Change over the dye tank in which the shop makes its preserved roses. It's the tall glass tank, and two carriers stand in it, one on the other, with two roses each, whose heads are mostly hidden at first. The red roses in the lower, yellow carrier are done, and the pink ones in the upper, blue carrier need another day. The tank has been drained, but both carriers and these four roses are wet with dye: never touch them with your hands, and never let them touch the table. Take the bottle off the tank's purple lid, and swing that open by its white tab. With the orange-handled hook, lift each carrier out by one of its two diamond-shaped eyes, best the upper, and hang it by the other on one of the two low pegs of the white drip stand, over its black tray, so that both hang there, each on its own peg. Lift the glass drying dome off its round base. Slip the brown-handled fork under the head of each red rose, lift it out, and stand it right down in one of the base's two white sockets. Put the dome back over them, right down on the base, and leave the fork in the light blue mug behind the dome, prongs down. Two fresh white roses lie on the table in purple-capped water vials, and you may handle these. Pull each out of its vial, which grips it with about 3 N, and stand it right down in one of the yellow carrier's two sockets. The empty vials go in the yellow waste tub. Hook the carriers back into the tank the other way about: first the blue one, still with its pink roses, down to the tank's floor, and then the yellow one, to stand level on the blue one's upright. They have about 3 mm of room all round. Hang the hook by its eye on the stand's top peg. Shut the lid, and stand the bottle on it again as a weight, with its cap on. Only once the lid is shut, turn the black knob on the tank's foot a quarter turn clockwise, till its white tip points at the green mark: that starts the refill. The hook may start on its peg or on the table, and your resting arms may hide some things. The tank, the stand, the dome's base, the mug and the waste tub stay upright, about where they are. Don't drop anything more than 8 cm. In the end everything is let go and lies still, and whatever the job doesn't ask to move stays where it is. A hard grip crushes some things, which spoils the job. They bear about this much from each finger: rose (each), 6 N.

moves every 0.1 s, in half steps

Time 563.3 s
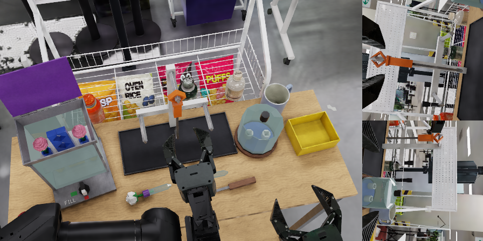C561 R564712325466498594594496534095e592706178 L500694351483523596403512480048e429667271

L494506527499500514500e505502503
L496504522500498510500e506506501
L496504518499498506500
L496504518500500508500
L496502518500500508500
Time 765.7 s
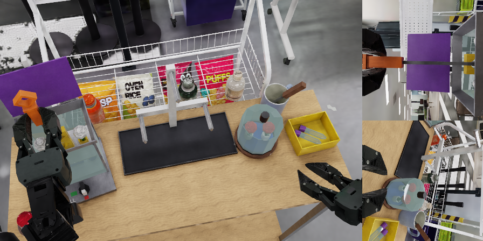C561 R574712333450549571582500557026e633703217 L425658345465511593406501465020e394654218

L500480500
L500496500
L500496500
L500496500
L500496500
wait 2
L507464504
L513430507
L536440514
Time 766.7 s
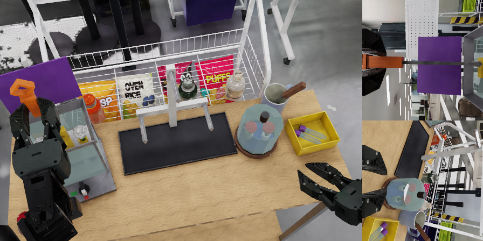C561 R574712333450549571582500557026e633703217 L428649345465510593406501465020e395653221

L556480516504502499490
L566506518
L564506515500504500490
L568506518
L566504518500502500490
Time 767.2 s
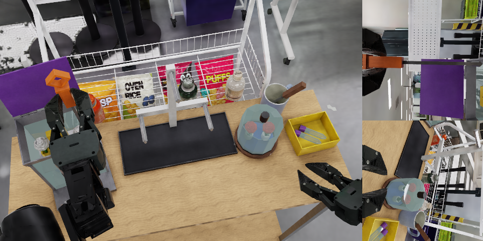C561 R574712333450549571582500557026e633703217 L445649349468509594405502467020e399656237

L568506518500504500490
L568506518
L566508518500502500490
L564516517500504500490
L562524517
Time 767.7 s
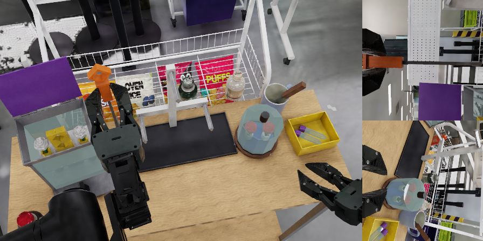C561 R574712333450549571582500557026e633703217 L463650353471509595404502471020e407659251

L556528514498502500490
L551540510
L547550510498502500490
L549556508498504500490
L545556507
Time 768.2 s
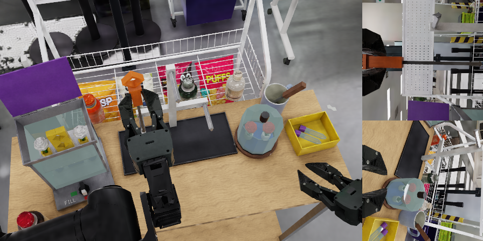C561 R574712333450549571582500557026e633703217 L477660356473508596404502473020e416665260

L546560505498502500490
L548562506498504500490
L545560507
L545562507498502500490
L546562505498504500490
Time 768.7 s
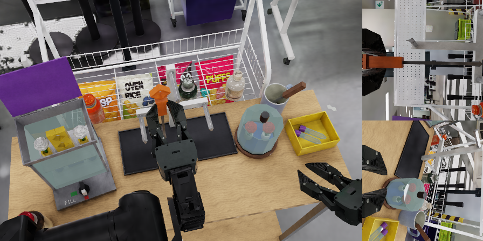C561 R574712333450549571582500557026e633703217 L489673357476508597403502476020e424673265

L544564507
L542564506498502500490
L536560505
L522540504498502502490
L509536506
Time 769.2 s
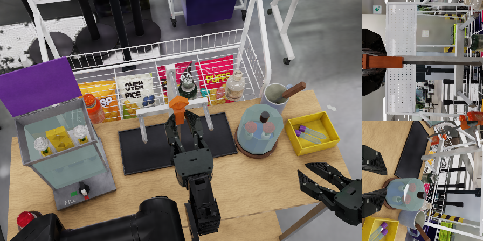C561 R574712333450549571582500557026e633703217 L498685358479508597402501478020e430680267

L502536509e507530487
L503540507e507534485
L501532504498502500490
L501524504
L499522504
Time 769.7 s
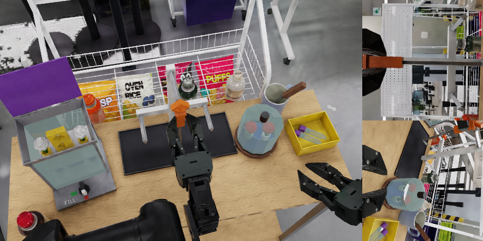C561 R574712333450549571582500557026e633703217 L498692360480508598402501480020e432685265

L502522502
L504520503
L502520502
L502518502
L502512500
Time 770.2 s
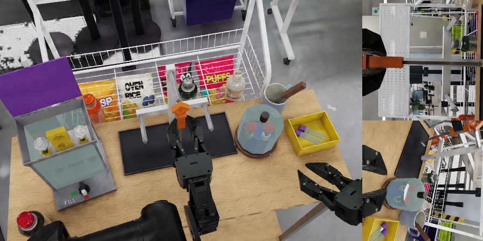C561 R574712333450549571582500557026e633703217 L499695360480509598402501480020e432687264

L500508500
L500504500
L500504500
L500504500
L500504500
L500504500
hold
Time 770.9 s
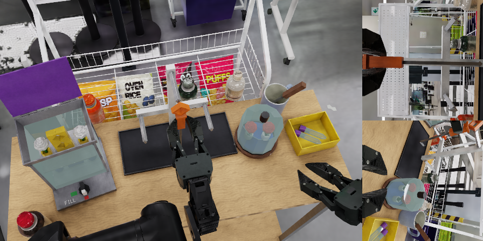C561 R574712333450549571582500557026e633703217 L499696360480509598402501480020e432687264

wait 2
L499502506
L498502512500502500490
L495502513
L493500515
L492498517500502500490
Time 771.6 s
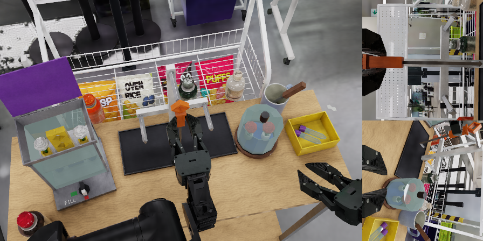C561 R574712333450549571582500557026e633703217 L499697363481509598402501481020e432687264

L495496513
L493496513
L495496513
L495496515
L494496517
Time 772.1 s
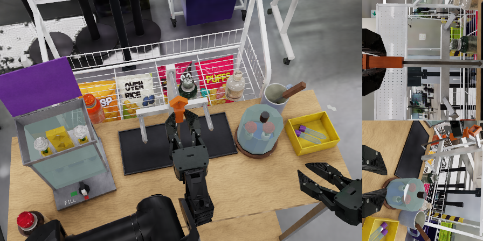C561 R574712333450549571582500557026e633703217 L498697366482509598402501482020e432686264

L496496518
L497496516
L497496516
L495498515
L494496517
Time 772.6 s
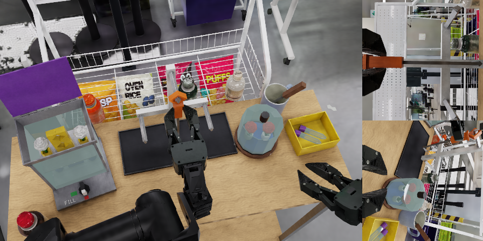C561 R574712333450549571582500557026e633703217 L497697370482509598402501482020e433686265

L495496513
L496500507
L499506504
L500508502
L500508500500500500530
